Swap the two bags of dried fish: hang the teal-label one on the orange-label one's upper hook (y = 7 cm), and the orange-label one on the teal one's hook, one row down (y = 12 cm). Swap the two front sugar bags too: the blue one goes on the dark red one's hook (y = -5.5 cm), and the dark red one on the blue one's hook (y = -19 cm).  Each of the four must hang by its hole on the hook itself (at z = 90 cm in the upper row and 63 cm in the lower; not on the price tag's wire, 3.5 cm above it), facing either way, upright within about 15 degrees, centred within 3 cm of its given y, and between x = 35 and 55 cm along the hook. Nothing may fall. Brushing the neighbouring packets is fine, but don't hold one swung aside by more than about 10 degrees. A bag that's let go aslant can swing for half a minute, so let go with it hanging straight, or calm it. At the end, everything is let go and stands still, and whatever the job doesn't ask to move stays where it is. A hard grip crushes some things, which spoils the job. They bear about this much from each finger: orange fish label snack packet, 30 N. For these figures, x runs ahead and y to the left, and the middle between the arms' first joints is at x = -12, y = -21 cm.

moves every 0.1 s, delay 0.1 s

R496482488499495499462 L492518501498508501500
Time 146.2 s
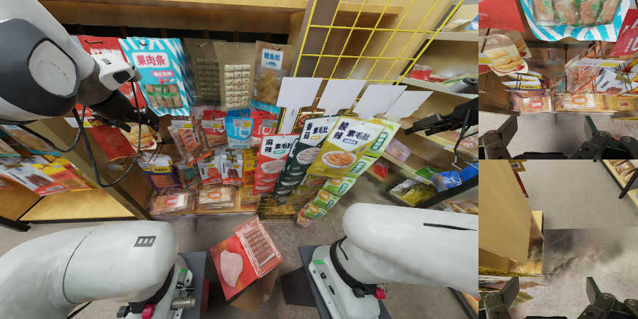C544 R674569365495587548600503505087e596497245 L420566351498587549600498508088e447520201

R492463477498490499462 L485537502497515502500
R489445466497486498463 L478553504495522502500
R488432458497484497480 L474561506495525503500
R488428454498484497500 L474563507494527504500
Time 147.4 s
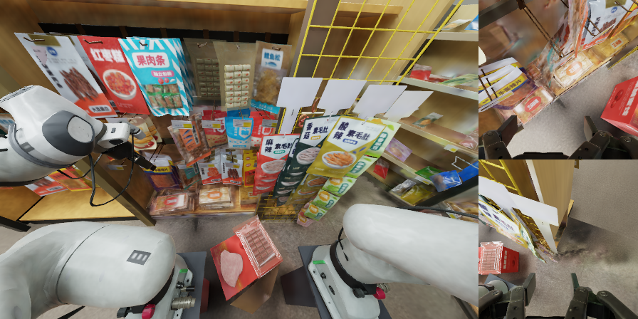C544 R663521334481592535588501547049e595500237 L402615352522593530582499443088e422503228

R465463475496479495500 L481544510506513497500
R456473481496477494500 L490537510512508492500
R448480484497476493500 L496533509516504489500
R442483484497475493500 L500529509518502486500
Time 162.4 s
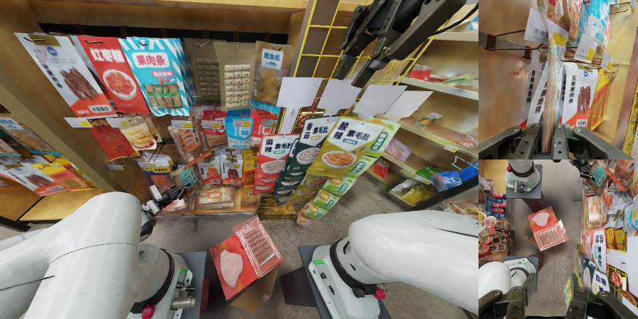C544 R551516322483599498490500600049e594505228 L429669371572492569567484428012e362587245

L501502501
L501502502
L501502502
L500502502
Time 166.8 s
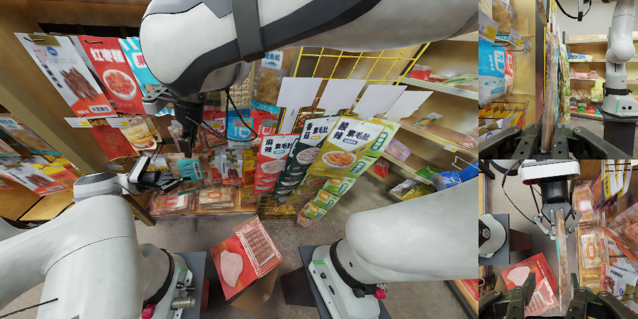C544 R459577338480598499498501600049e575495277 L452612339599496513513498401012e371541235

R498499504
R498500504
R500501504
R501501504
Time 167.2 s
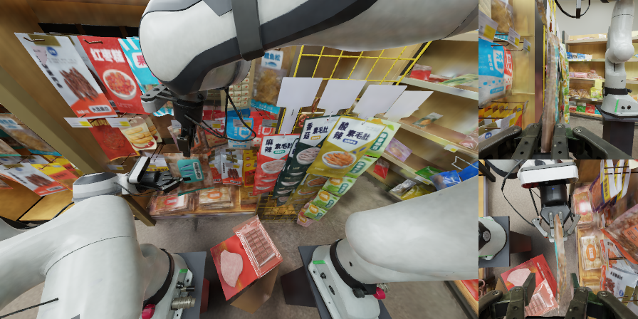C544 R459576338479598500498500600049e575495277 L452612339599496512512498401012e371541235

R501501502
hold
hold
hold
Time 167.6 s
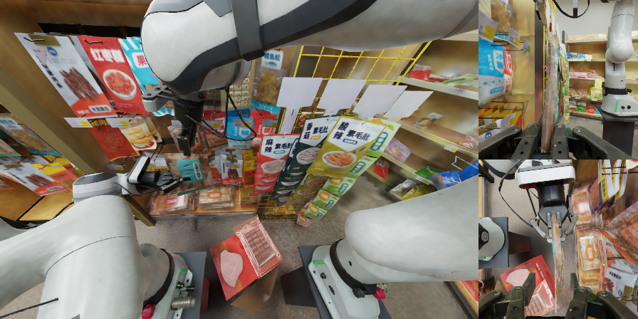C544 R459576339479598500499500600049e575495277 L452612339599496512512498401012e371541235

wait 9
R497517500
R493535501
R490547500
R486551497497499500500
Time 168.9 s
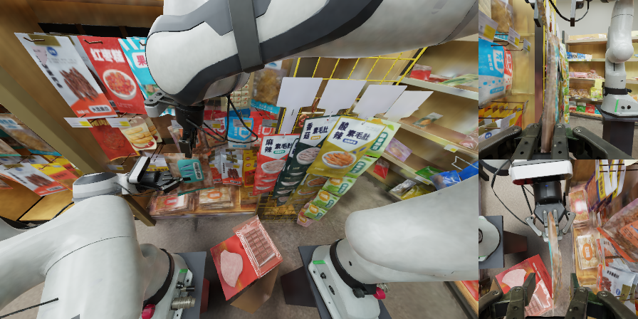C544 R459582340480598504500496600049e575495280 L452612339599496512512498401012e371541235

R485542495495499501500
R485532495494499502500
R488519497495499502460
R492510499496499501460
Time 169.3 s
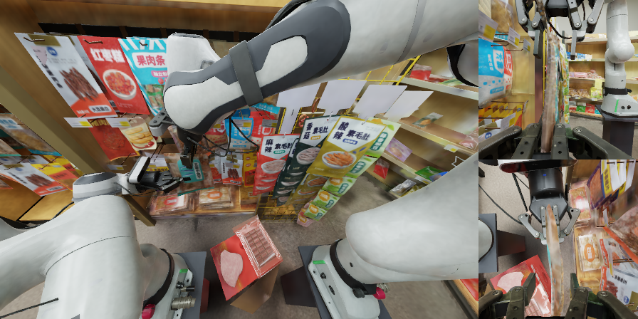C544 R456593339480598502500498600048e575497288 L452612339599496512512498401012e371541235

R495504500498499501460
R495501499498500501468
R496501499499500500484
R496501498498500500491
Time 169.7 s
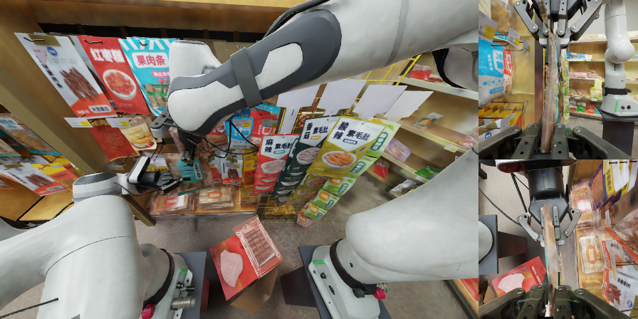C544 R456594340479598501500499600005e575497291 L452612339599496512512498401012e371541235

R496501498498500500495
R496501498498499500495
R497501498498499500495
R497501498
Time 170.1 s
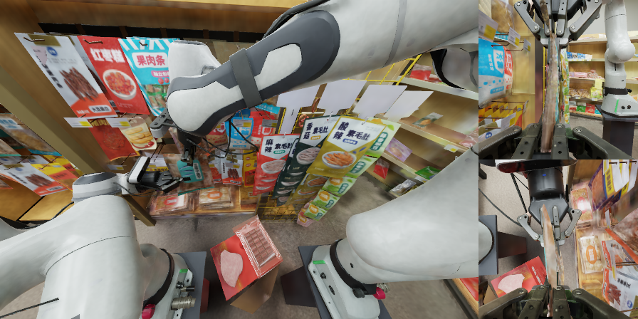C544 R455594340479598501500499600004e575497291 L451613339599496513513498401012e371541235

R498500498
R498500498 L502499501
R499500498 L502499501
R499500498 L502499500
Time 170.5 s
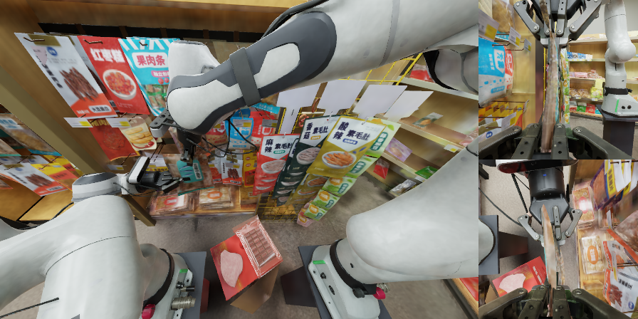C544 R455594340480598500499500600004e575498293 L451613339599496513513497401012e371541235

R499500498 L502499500
R499500498 L502499500
R498500498 L502499500
R498500498
R498500498
R498500498
R498500498
R498500498 L501499500501500500529
R498500498 L501499500501500500529
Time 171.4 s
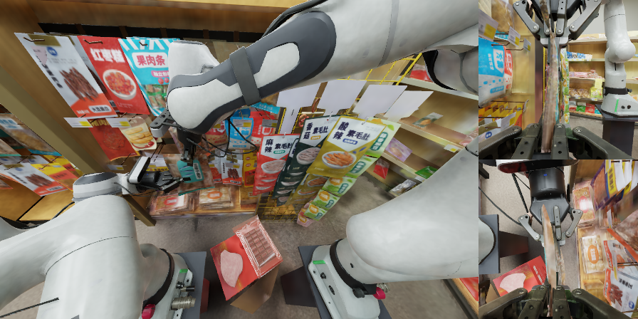C544 R455594340480598500499500600004e575498293 L452613339599496512512497401012e371541236

R498500498 L501499500501500500529
L499499501500500500518
R500497504 L496500502500499500507
R500497504 L495500502
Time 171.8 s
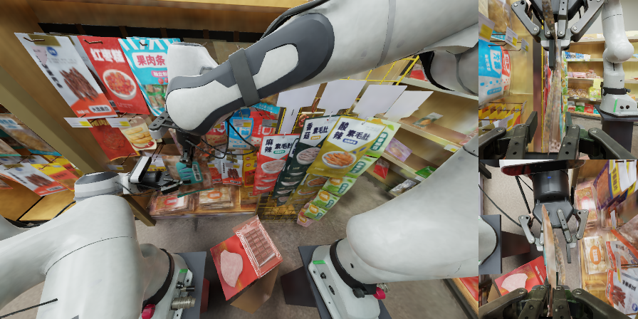C544 R455595338480598498498501600004e575498293 L453612339599496511511498401040e371541236

R500497504 L495501502
R501497504 L495501502
R501497504 L496500502
R501497503 L497500501
R502498502
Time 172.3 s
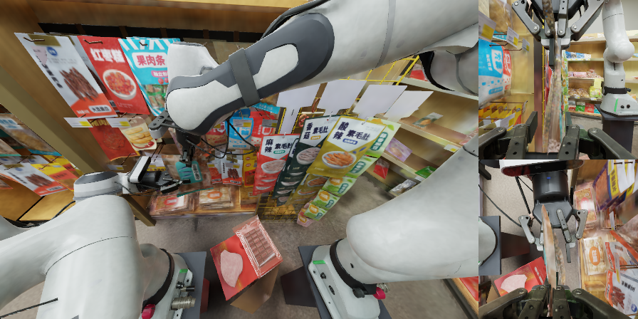C544 R454595339479598499499501600004e575498293 L452612339599497512512498401040e371541236

R502498502
R503499501 L478500497
R503500500 L457501495
R503500499 L438502492
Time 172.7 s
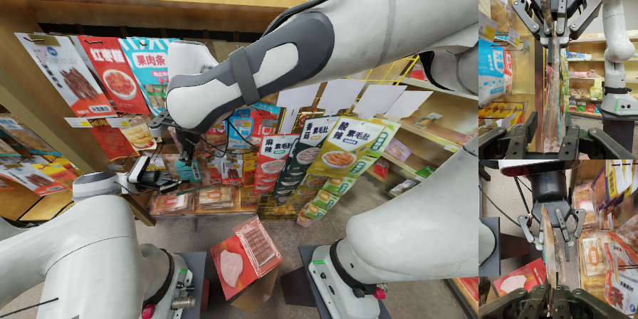C544 R454594339479598499499501600004e575498293 L449612339599496512512498401040e371541235

R503501499 L429506489e501509487
R519484495 L439500505500495498530e498516487
R535467490501498499495 L453492523499490495530
R552453488502497498495 L467483540500485490529
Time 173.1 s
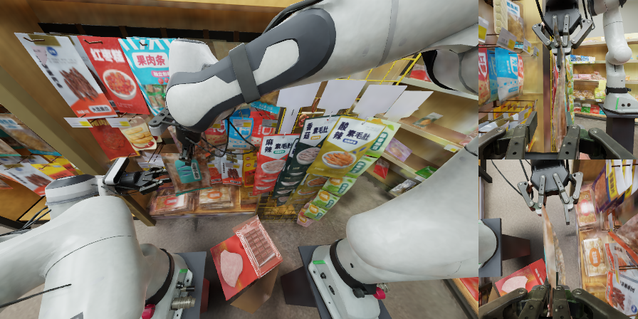C544 R455591338476597495498505600004e575497286 L429612340598494519519500402054e372543232

R564446488506498496495 L473475550500482487517
R568445486508499496495 L474474556500480486505
R567443484507498497495 L472472557500480485500e492545485
R564443483505498499495 L476472557500481486500e492546488
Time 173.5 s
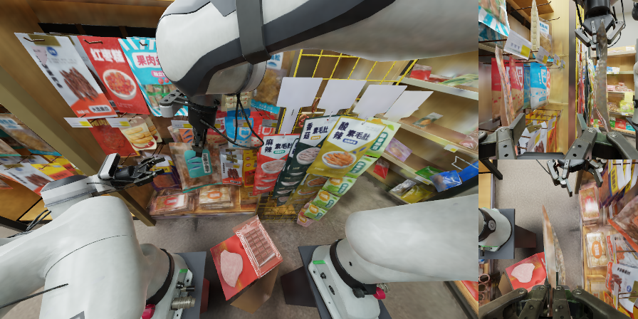C544 R472574335479598497496502600004e576496261 L421605355591482538538499407070e370550229

R561445482502497500495 L480471557501483487500
R559447482500497501495 L493473552501487489500
R558449482499496501495 L505477548500492492500
R557451482498496501495 L512484538499496495500
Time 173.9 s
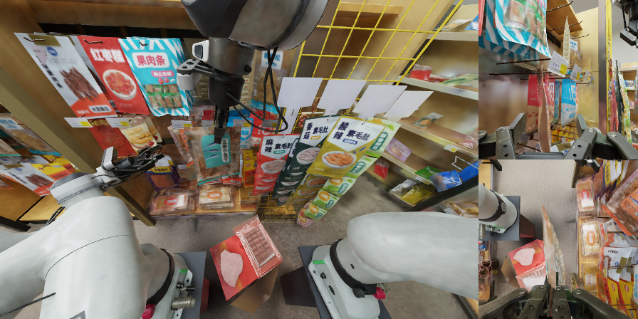C544 R489557332481598500494498600004e581499242 L416598370581472551552496415070e368559229

R557452482498496501495 L515489530498498497500
R558454483498497501495 L512494519498499498500
R560456485 L508497511
R563459488 L505499506
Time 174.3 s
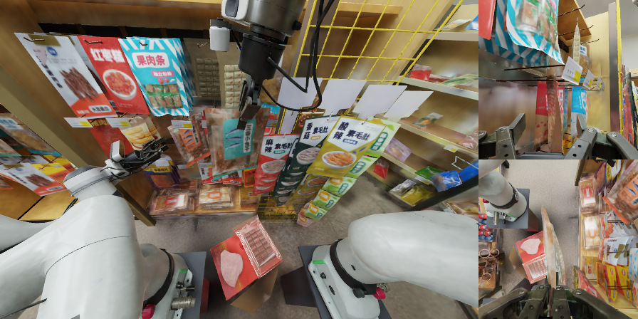C544 R506542327479598499492499600004e586502234 L419595377580470552553495415070e366563232

R567463491 L504499504
R568465493499498497495 L504499504
R568466493499498497495 L504499504
R568466493499498497495 L504499503
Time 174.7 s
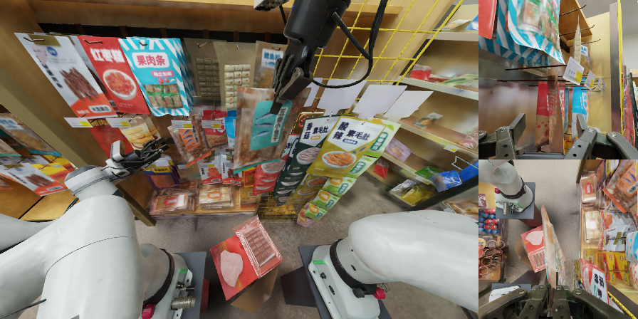C544 R525531324480598499492499600004e590505229 L419595377579470553554495416070e366564232

R567465494499499497495 L504499502
R562468495499499497495 L503500501
R556472496499499497495 L502500501
R544479498499498497495
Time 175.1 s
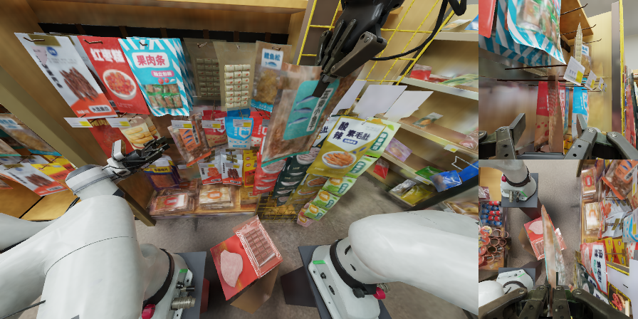C544 R543520322481598500492498600004e593506227 L420595377579470553554494416070e366564232

R534485499498498498495
R522493500498498498495
R514498501498498498495
R510501502498499497495
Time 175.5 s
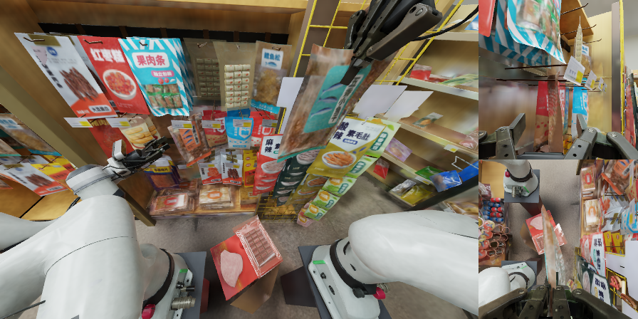C544 R549516321480598500492498600004e594506227 L420595378580470553554493416070e366564232

R509502503498499497495
R509502503498499497495
R506502503498498498495
R503501503
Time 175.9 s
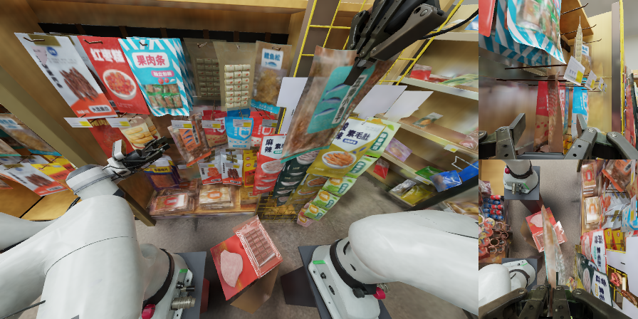C544 R551516321483598500491498600004e595505227 L420595378580470553554493416070e366564232

R501500504
R500500504
R499499503
hold
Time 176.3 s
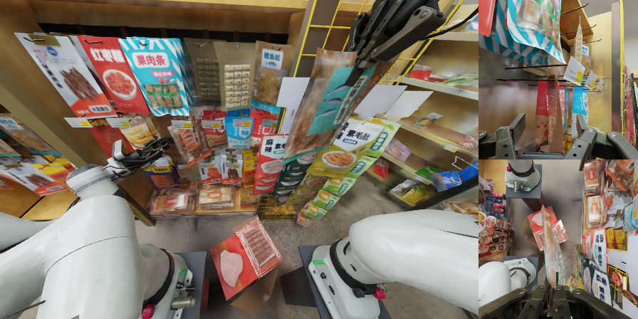C544 R551517322483599498490500600004e595505229 L420595378580470553554493416070e366564232

hold
hold
hold
hold
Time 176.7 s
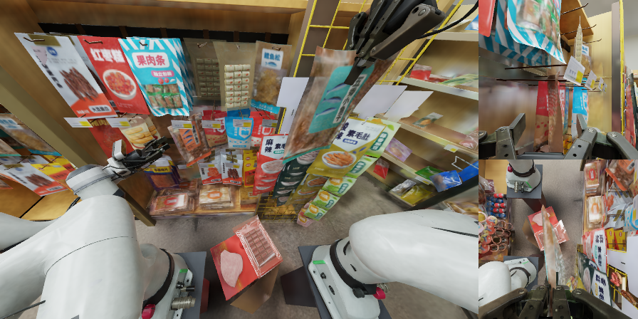C544 R551516322483599498490500599004e595504229 L420595378580470553554493416070e365564233

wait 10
L509500505
L518500511
L526500516
L532500519
L535499518
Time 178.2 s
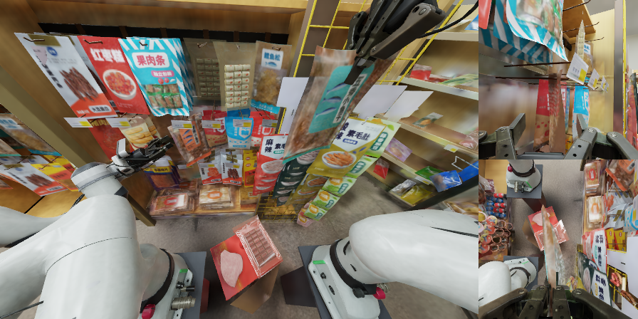C544 R551516322483599498490500599004e595504229 L424595382580471553553492416070e364565236

L534499517
L533498516
L532498515503499500500
L524498510503499500482e496504516
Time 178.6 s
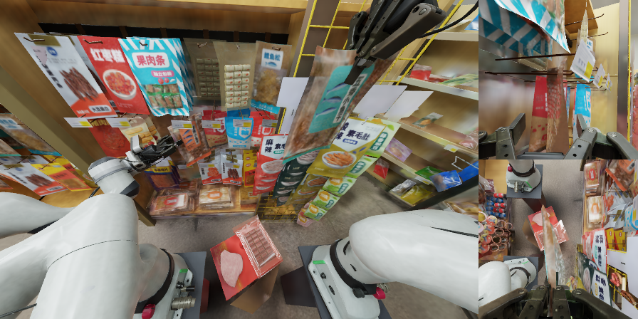C544 R551516322483599498490500599004e595504229 L434596388580472552552491415070e362568243

L516498505503498501482e498499511
L508500501503498501483
L504501499502498502500
L502502497502498502460
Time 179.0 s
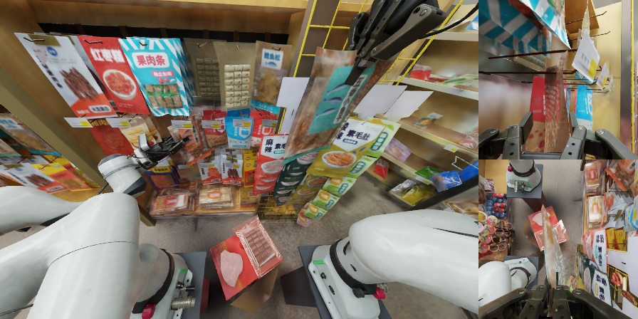C544 R551516322483599498490500599004e595505229 L438595390580470552552491415053e361569247

L502502497502499502460
L502502497502499503460e501492499
L502501497502499503473
L502501497502499503488
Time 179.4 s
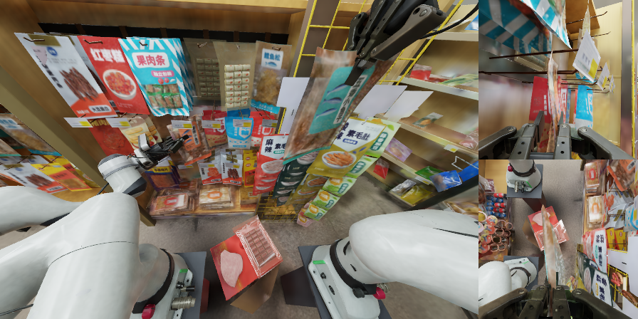C544 R551516322483599498490500599004e595505229 L438595390579470553553491415012e361569247

L503502496
L503502496
L503502496
L503502496
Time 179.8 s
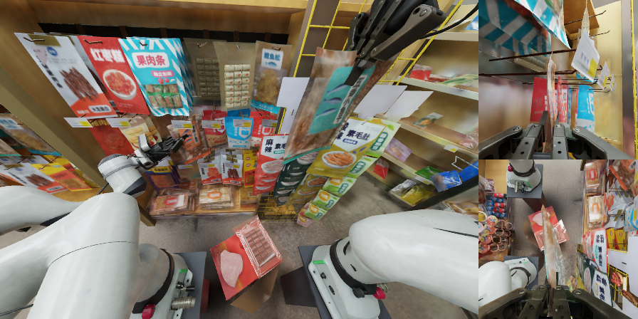C544 R551516322483599498490500599004e595505229 L438595390579470553554493416010e361569247

L502502497
L501502497
L500501498
L500501498
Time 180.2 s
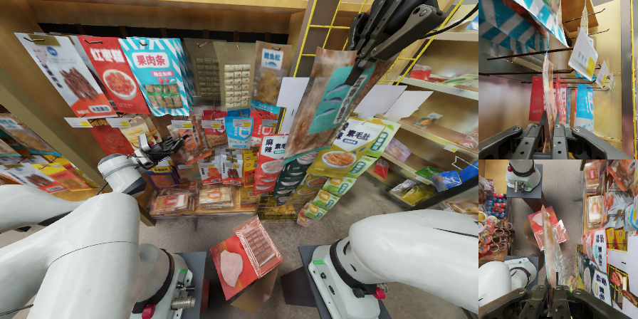C544 R551516322483599498490500599004e595505229 L438595390580471553553493416010e361568247

L500501498
L500501498
L500501498
L500501498
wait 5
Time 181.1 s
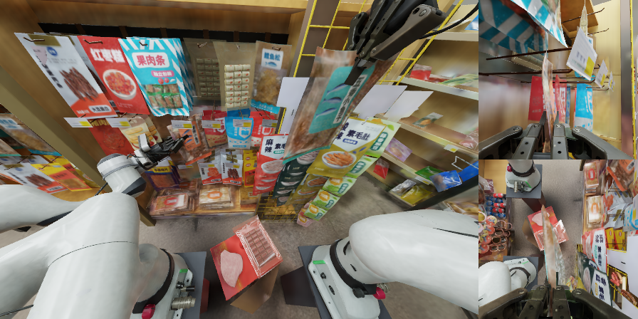C544 R551516322483599498490500600004e595505229 L438595389580471553553493416010e361566247

L499498499499500501500
L499495499
L500495496496506500500
L501495494493512497500
L502495492490516495500
L501496493488518495500
L501497495488518495500
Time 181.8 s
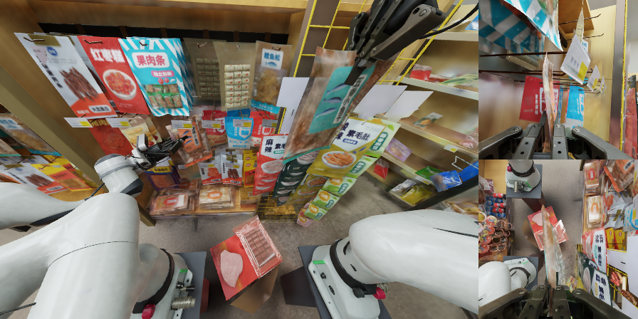C544 R551516322483599498490500600004e595505229 L439594385584471546544485411010e361562247

L502497496488518495500
L502497500491514497500
L501498503494509499500
L500497505497506500500
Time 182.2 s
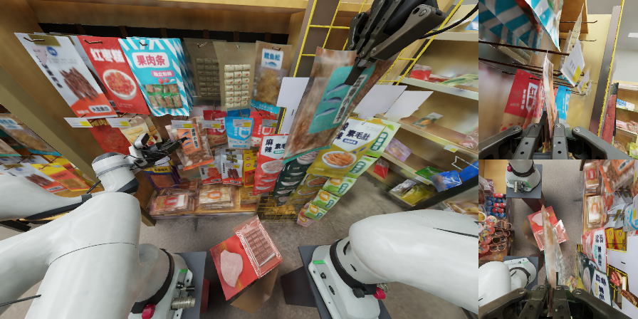C544 R551516322483599498490500600004e595505229 L440594383588471539532475409010e362557251

L499497505499504500500
L498496505499504499500
L498496506499503499500
L498496506
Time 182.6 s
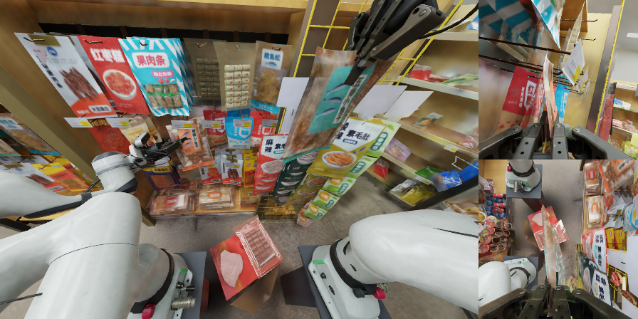C544 R551516322483599498490500600004e595505229 L440594383589472537530473408010e362556252

L499496506
L500496505
L500496503
L500496502
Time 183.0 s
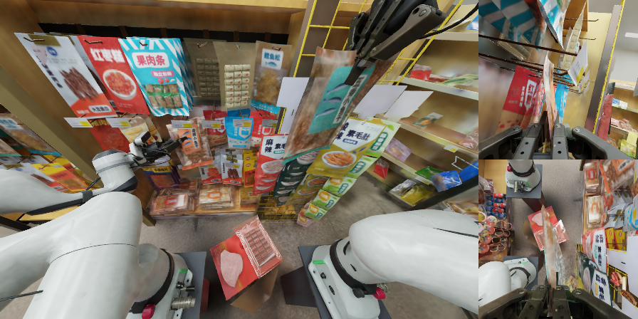C544 R551516322483599498490500600004e595505229 L440594384589473536528473408010e362557253

L500496501
L500497500
L499498500
hold
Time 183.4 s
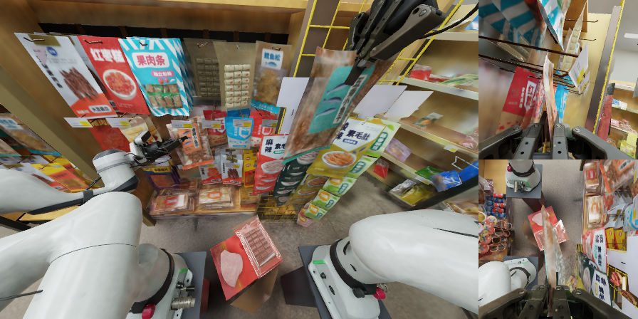C544 R551516322483599498490500600004e595505229 L440593384589472535528473408010e361557254

hold
hold
hold
hold
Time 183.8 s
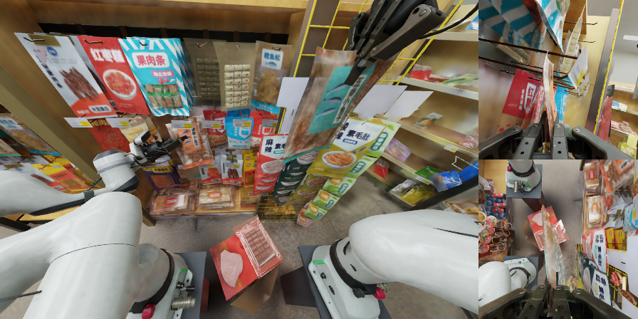C544 R551516322483599498490500600004e595505229 L439593384589471536528473408010e361559253

hold
L502501499
L502501499
L502500499
L503501497497501500500
L504501494495501498500
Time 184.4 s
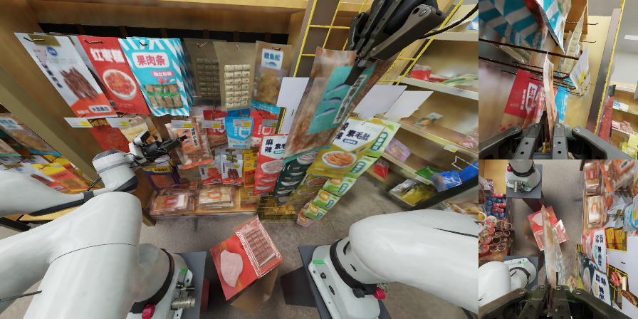C544 R551516322483599498490500600004e595505229 L439593384589471536529473408010e361559253

L504501492495501499500
L503501491497500499500
L501500490
L501500489
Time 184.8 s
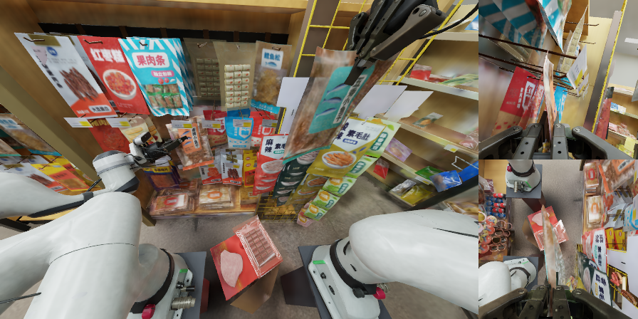C544 R551516322483599498490500600004e595505229 L440593383588470536527469409010e361559251

L501500489
L501499489
L501499489
L502498489
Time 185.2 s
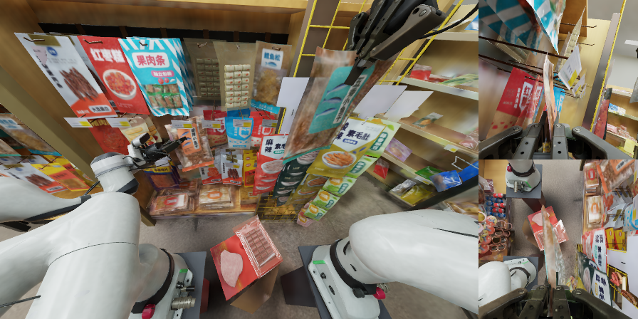C544 R551516322483599498490500600004e595505229 L440592380588470537528469409010e362559249

L502498488
L502497487
L503499486
L503501485499501503500
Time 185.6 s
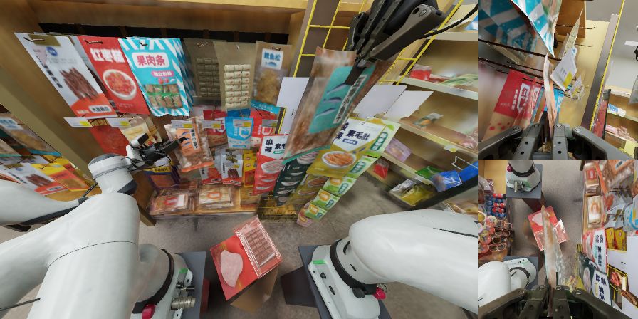C544 R551516322483599498490500600004e595505229 L440591378587469537528469409010e362558246

L503503481498501503500
L503504477498502503500
L503505480498502503500e507482489
L502505485498502503500e506484493
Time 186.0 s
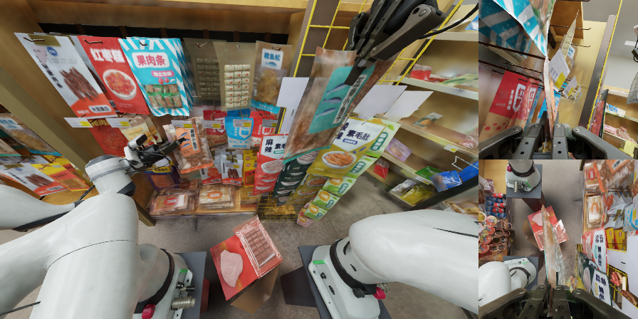C544 R551516322483599498490500600004e595505229 L441590375587469537528469409010e363557243

L502505490498502502500
L502504493
L502504494
L502504494
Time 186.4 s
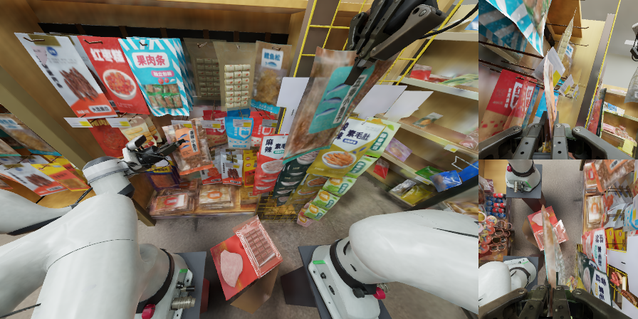C544 R551516322483599498490500600004e595505229 L441590373588470537528469409010e364557241

L501504495
L501504496
L500503497
L500502499
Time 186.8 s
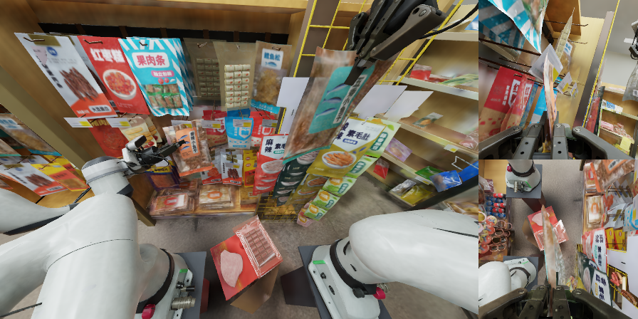C544 R551516322483599498490500600004e595505229 L441591372589472536527469409010e364554241

hold
L500499502
L500498502
L499498503
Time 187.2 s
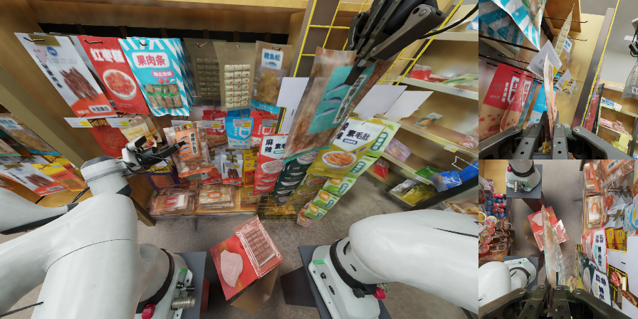C544 R551516322483599498490500600004e595505229 L441592371589473536527468409010e365553241

L499498503
L499498503
L499498503
L499498503
L499498503
L499498502
L499498502
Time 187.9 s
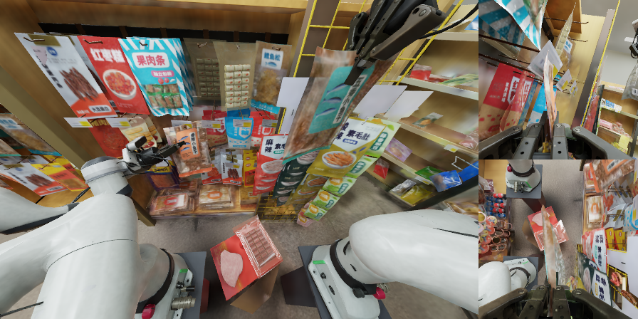C544 R551516322483599498490500600004e595505229 L441592372589472536527467409010e365553242

L499499502
L499499502
L499499502
L499499501
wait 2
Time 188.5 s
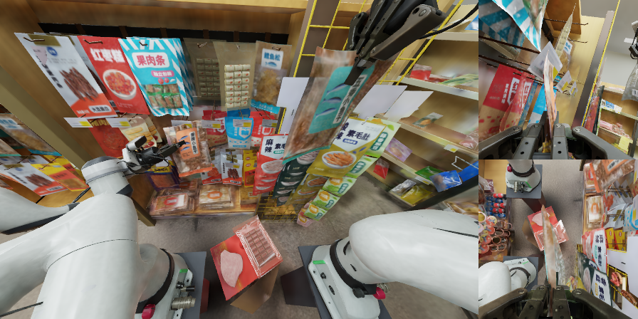C544 R551516322483599498490500600004e595505229 L441591372589471536527468409010e365553242

hold
hold
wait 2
L501506490501499499500
L502512479502498497500
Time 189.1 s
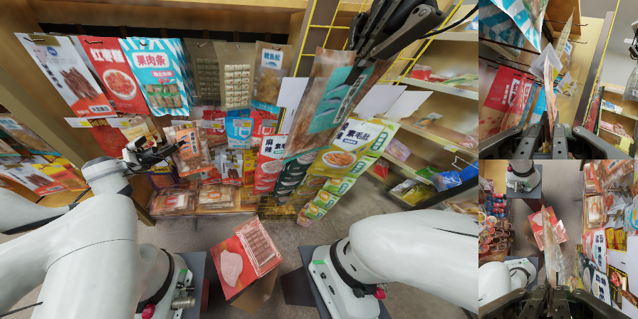C544 R551516322483599498490500600004e595505229 L441591372588471537527468409010e364554241

L499526475503498497500
L497535473504499498500
L492547477506499500500
L488554482507500501500e494541496
